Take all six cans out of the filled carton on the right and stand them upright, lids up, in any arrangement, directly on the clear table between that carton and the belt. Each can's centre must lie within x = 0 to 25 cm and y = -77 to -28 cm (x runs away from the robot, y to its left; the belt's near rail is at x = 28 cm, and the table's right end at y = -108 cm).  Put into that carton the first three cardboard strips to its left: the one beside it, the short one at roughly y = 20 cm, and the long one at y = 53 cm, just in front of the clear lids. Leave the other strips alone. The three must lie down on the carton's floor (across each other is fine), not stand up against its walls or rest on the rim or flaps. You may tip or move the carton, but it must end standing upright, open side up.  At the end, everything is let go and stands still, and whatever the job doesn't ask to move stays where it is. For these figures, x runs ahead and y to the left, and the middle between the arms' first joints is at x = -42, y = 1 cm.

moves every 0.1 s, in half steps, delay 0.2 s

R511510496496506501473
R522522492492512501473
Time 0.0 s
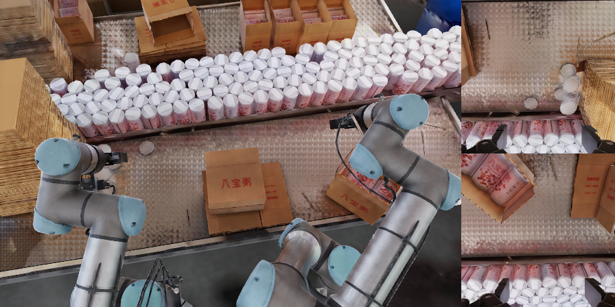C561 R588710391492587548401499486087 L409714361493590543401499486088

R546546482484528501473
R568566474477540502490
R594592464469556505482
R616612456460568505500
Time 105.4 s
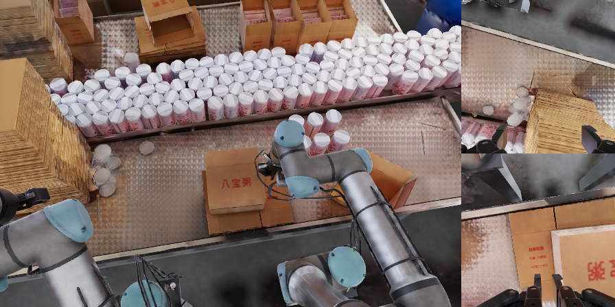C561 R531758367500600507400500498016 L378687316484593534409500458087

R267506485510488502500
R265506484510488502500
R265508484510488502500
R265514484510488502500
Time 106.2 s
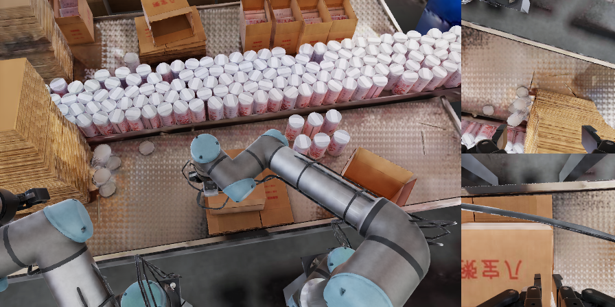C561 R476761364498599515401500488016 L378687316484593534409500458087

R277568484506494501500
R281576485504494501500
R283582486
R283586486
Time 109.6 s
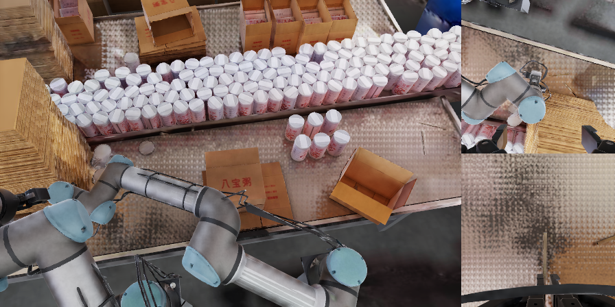C561 R369809358496598520402500480010 L378687316484593534409500458087

R502516502
R500510502
R500506502
hold
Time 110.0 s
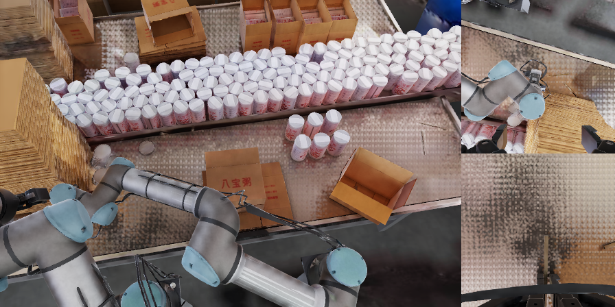C561 R369812358496598520402500480010 L378687316484593534409500458087

hold
hold
hold
hold
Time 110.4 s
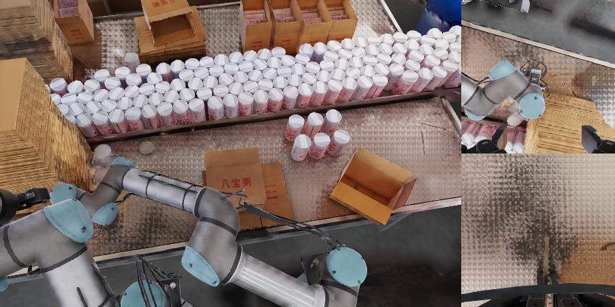C561 R369812358495598520402500480011 L378687316484593534409500458087

R500500500
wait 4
R500502498
R500502498
R500502498
R500502498
R500502500
R500502500
R502502500
R502502500
R502502500
R500502498
hold
hold
R502502500500502498489
R502502500500502498489
R500502500500502498489
hold
R500502498500500500495
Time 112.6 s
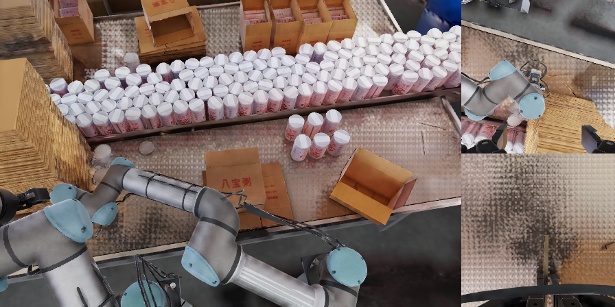C561 R369812359496598520402500480004 L378687316484593534409500458087

hold
hold
hold
hold
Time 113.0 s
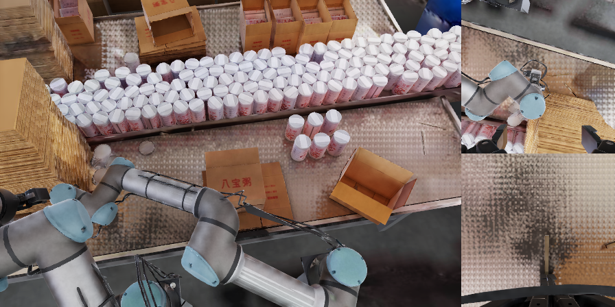C561 R369812359496598520402500481003 L378687316484593534409500458087

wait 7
R505484497
R507468493
R524434488
R537400486
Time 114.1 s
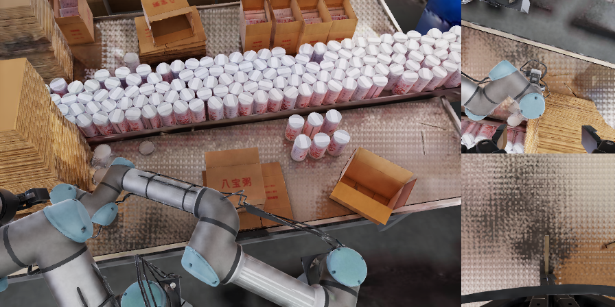C561 R370812358496598520402500481003 L378687316484593534409500458087

R579382490
R617374495498502500497
R652376503
R676378507496502501497
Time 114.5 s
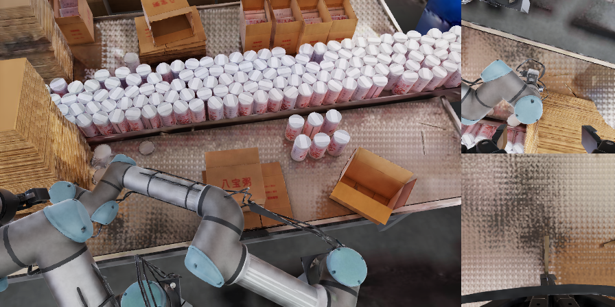C561 R376801357497598520402501481003 L378687316484593534409500458087

R689382510
R695386511496504501497
R699388511
R699388509496504499497
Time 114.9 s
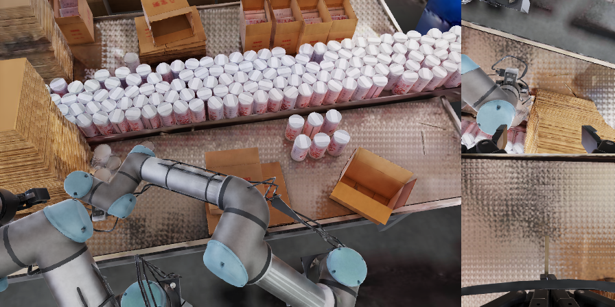C561 R396787358497598518402501481003 L378687316484593534409500458087

R699388509
R699388509496504499497
R699388509
R701390510496504501497
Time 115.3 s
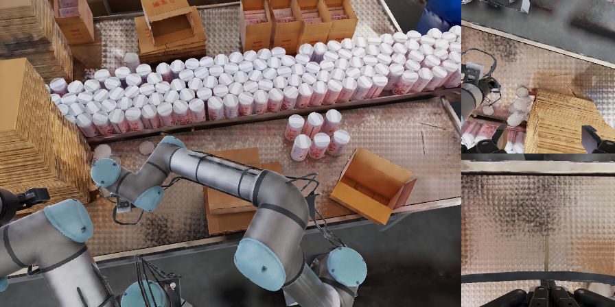C561 R420774359498599517401501483003 L378687316484593534409500458087

R701392510
R703396510496502501497
R707408511494504501497
R711418511494504499497
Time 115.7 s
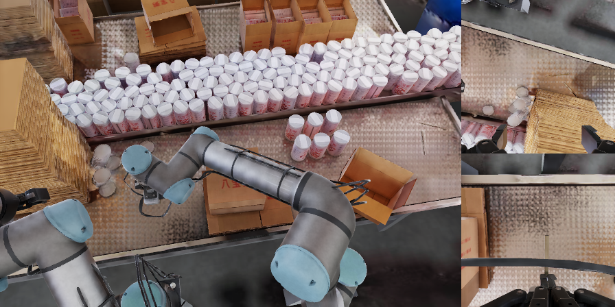C561 R445760361498599515401500484003 L378687316484593534409500458087

R718438511494504499497
R720452511494504499497
R724470510492504499497
R724484510492506499497
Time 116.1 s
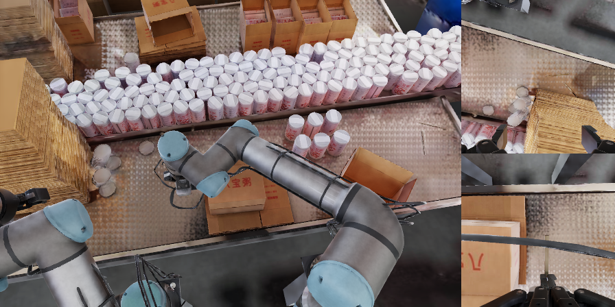C561 R470751363499599513401500486003 L378687316484593534409500458087

R724496510492506501497
R724502510492506501497
R724506508492506501497
R724506508492506499497
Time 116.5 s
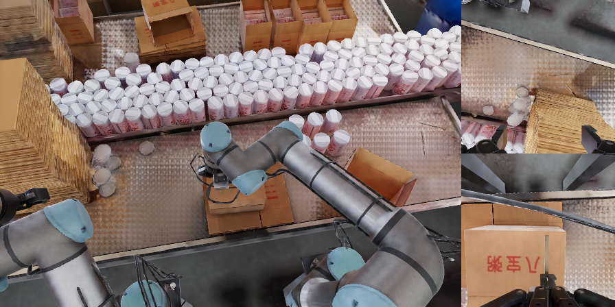C561 R497749364499600509401501488003 L378687316484593534409500458087

R724508508492506499497
R724508508492506499497
R724508508492506499497
R724508508492506499497
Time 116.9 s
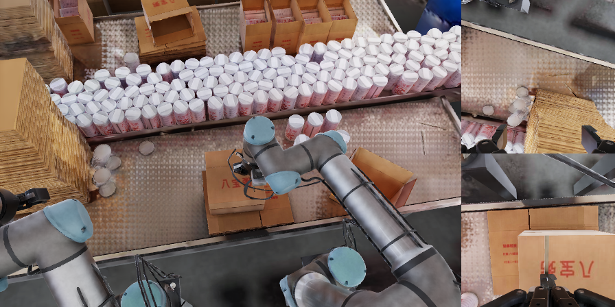C561 R525750366500600506400501491003 L378687316484593534409500458087

R724508508492506501497
R724508508492506501497
R724506508492506501497
R724506508492506499497
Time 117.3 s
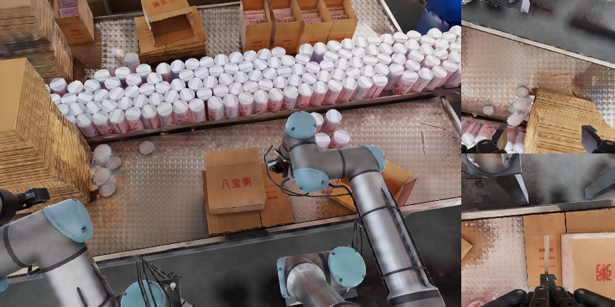C561 R552751367501600502400501493003 L378687316484593534409500458087

R724506508492506499497
R726506508492506499497
R726506508492506499497
R726506508492506499497
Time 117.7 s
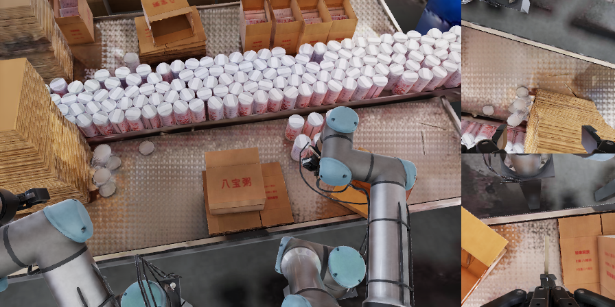C561 R579752369501600499400501496003 L378687316484593534409500458087

R718506509494506499497
R708504509494506499497
R682504506494504499497
R659504506496504499497
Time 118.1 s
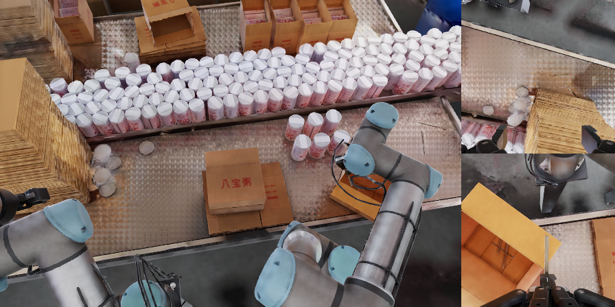C561 R605753370501600496400501498003 L378687316484593534409500458087

R625502504
R597500503498502500497
R562500503
R538498503
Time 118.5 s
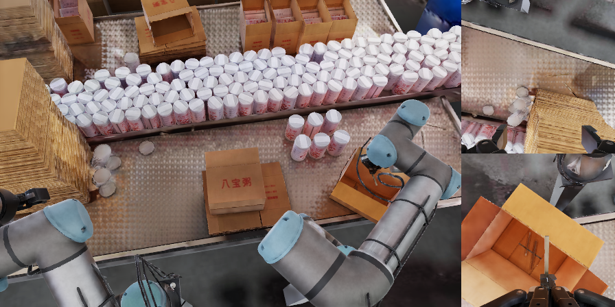C561 R623754371501600494400501500003 L378687316484593534409500458087

R520498502
R512498500
R506498501
R504498501
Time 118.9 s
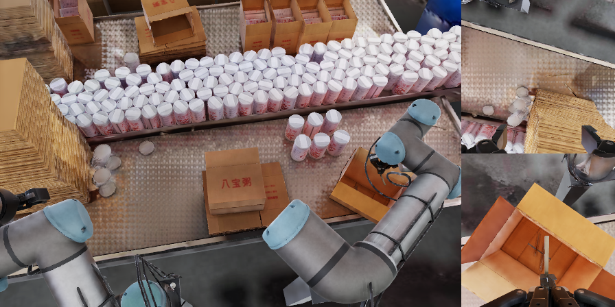C561 R628754371501600493400501500003 L378687316484593534409500458087

R504498501
hold
hold
hold
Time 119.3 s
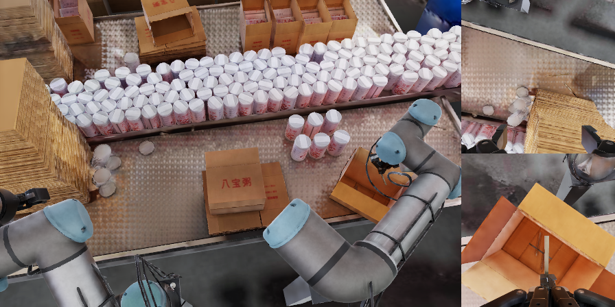C561 R628754371501600493400501500003 L378687316484593534409500458087

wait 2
R498514500
R500528502
R500560502
R502588502
R502624498
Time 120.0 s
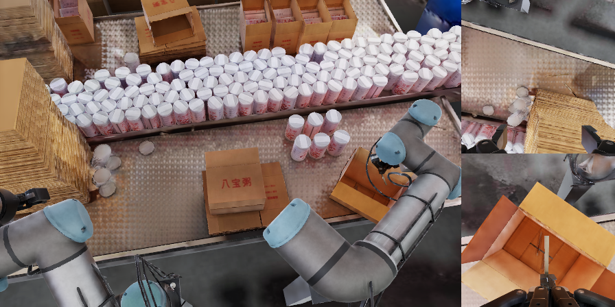C561 R629755372502600494400502500003 L378687316484593534409500458087

R501652496
R501672492
R500682488
R500674488
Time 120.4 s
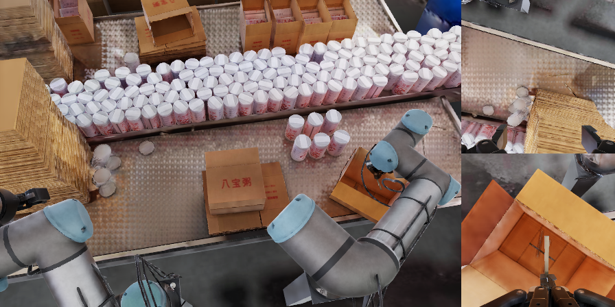C561 R629771372502600494400502500003 L378687316484593534409500458087

R499662486
R498636487
R498616489
R497590491
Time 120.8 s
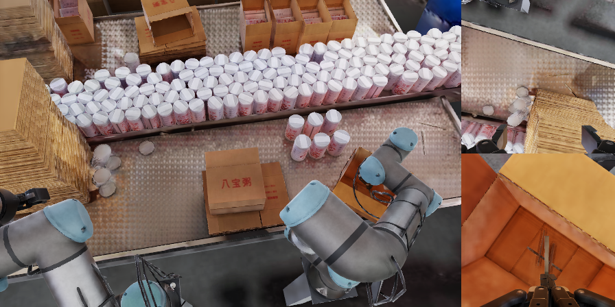C561 R630791371502600494400502500003 L378687316484593534409500458087

R497570493
R497546493
R499528496
R499516496
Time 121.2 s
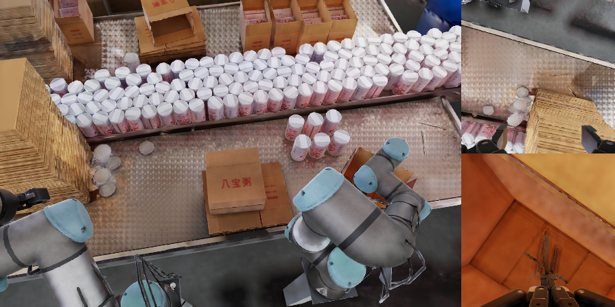C561 R629801370502600494400502500003 L378687316484593534409500458087

R498508498
R498506498
R498504498
hold
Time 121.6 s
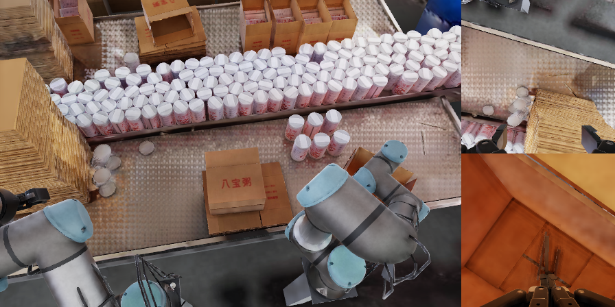C561 R629803370502600494400502500003 L378687316484593534409500458087

R498502500500500500514
R498500500500500500514
R500484502500500500514
R500468502500500500514
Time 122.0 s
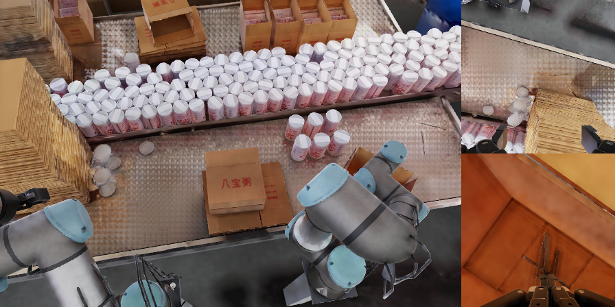C561 R629803369501600493400501500003 L378687316484593534409500458087

R499434506500500500508
R499404508
R498366510
R498338512
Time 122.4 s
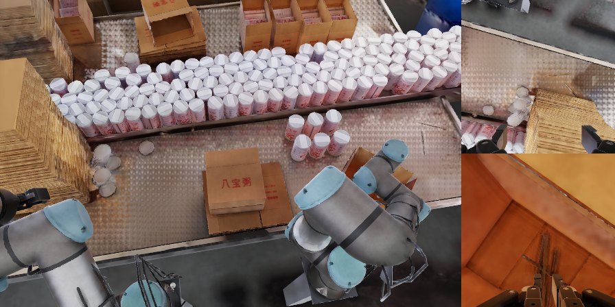C561 R629799369501600493400501500017 L378687316484593534409500458087

R498314514
R496302513
R496304511
R494312511
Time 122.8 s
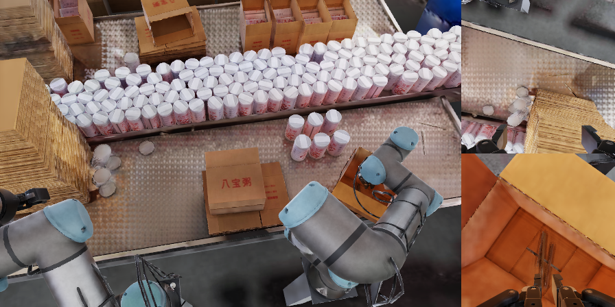C561 R629780371501600493400501500017 L378687316484593534409500458087

R494336509500500500540
R494358509500500500540
R495390507500500500540
R497414506500500498540
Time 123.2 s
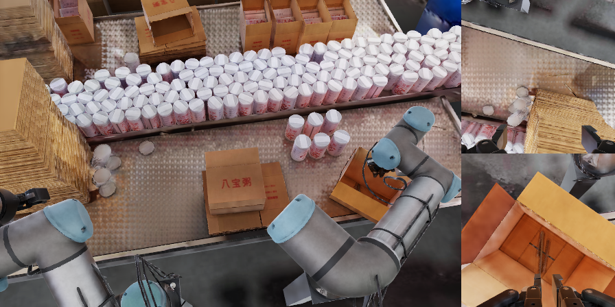C561 R629758372501600493400501500017 L378687316484593534409500458087

R497442504500500498540
R500464502500500498540
R500478502500500500532
R500488500500500500530
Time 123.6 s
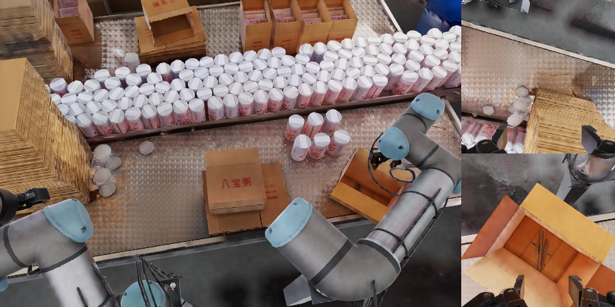C561 R628749373501600493400501500057 L378687316484593534409500458087

R500492500500500500525
R500496500500500500513
hold
hold
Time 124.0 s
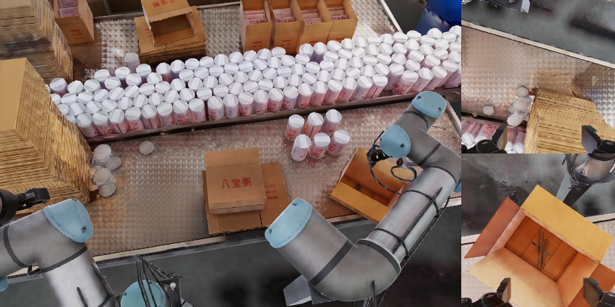C561 R628748373501600493400501500087 L378687316484593534409500458087

hold
hold
hold
hold
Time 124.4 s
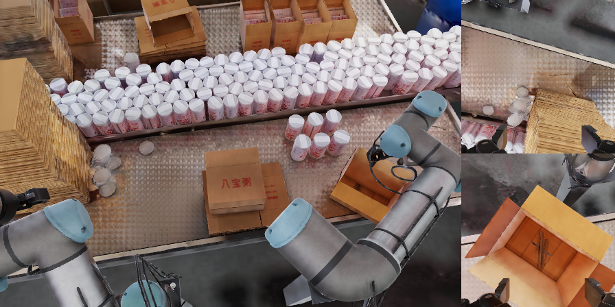C561 R629748373501600493400501500087 L378687316484593534409500458087

hold
hold
hold
hold
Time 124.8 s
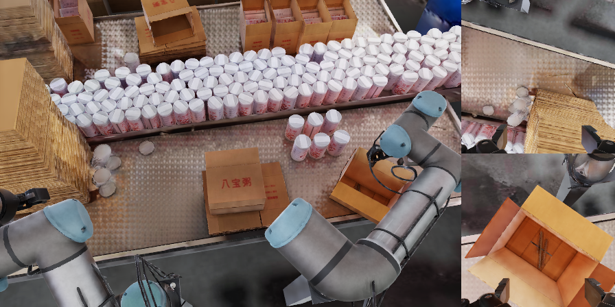C561 R629748373501600493400501500087 L378687316484593534409500458087

hold
hold
hold
hold
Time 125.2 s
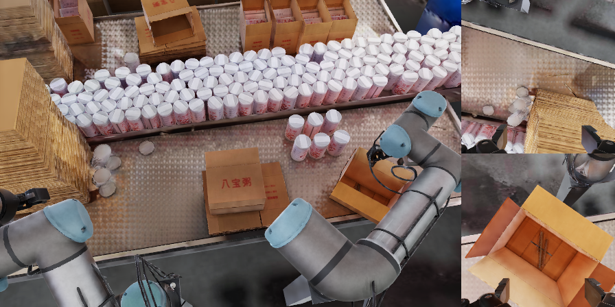C561 R629748373502600493400502500087 L378687316484593534409500458087

done
